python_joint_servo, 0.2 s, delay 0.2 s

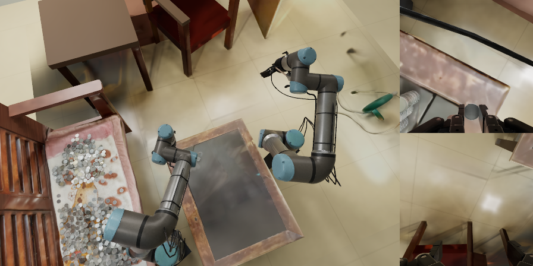R joints 44 -127 110 -96 -70 -41, 373 -540 438, 50 -3 -86, 2 100 -3, 87. L joints 37 -76 103 -118 -89 29, 444 116 141, 1 0 -100, 99 14 1, 23. Camera 6 259 1505, 28 -24 -93, -64 -76 0
right.servo_j([0.774, -2.222, 1.917, -1.671, -1.229, -0.715])
right.gripper.move(0.087)
left.servo_j([0.649, -1.320, 1.797, -2.052, -1.562, 0.509])
left.gripper.move(0.023)

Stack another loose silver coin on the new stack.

left.servo_j([0.383, -1.388, 1.820, -2.003, -1.573, 0.674])
left.gripper.move(0.000)
